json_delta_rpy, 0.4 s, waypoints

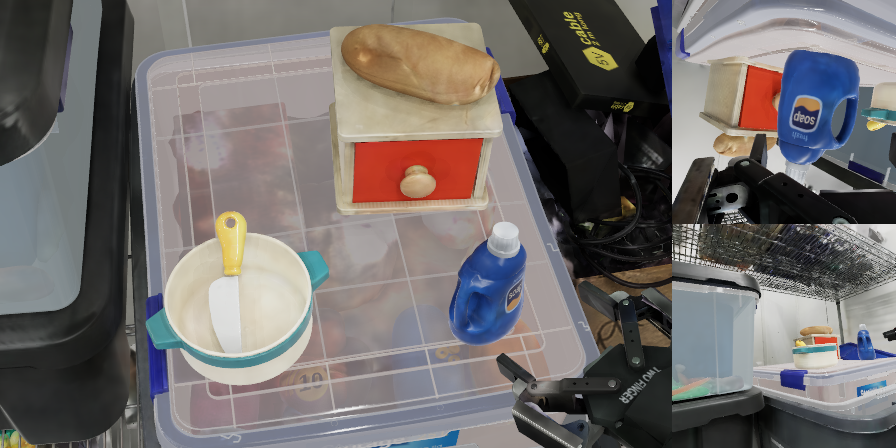R 582 -195 329, 82 52 -24, -57 81 -16, 85. Camera 147 4 1030, 62 -5 -79, -8 -100 0

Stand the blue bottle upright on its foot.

{"done": true}
